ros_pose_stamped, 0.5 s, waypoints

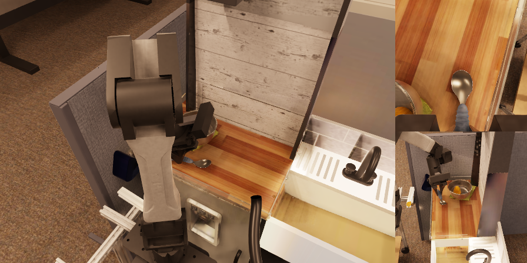R 224 118 26, 16 -42 -89, -96 -29 -4, 17. Camera -192 -183 640, 61 35 -71, 50 -87 0
pose: {position: {x: 0.2245, y: 0.1177, z: 0.0261}, orientation: {x: 0.779, y: -0.583, z: 0.197, w: 0.123}}
gripper: {position: 0.0171}

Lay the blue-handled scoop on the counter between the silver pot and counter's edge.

pose: {position: {x: 0.2302, y: 0.1279, z: 0.0181}, orientation: {x: 0.762, y: -0.607, z: 0.201, w: 0.107}}
gripper: {position: 0.0000}
